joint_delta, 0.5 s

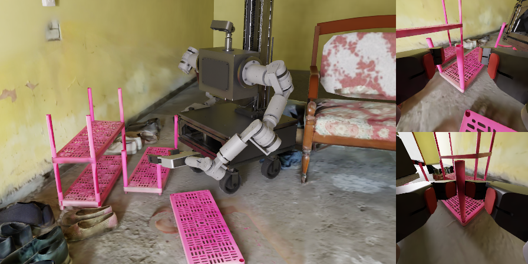R joints 36 -59 -95 -28 15 -102 24, 49 -515 238, 95 17 -24, 16 -98 -7, 3. L joints 33 68 24 -49 -13 -55 -40, 424 -43 254, 0 -96 -26, -100 2 -9, 106. Camera 1239 1547 1042, -52 -78 -34, -83 56 0

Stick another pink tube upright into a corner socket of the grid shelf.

R516499496521495492508497 L502501502503499500499499
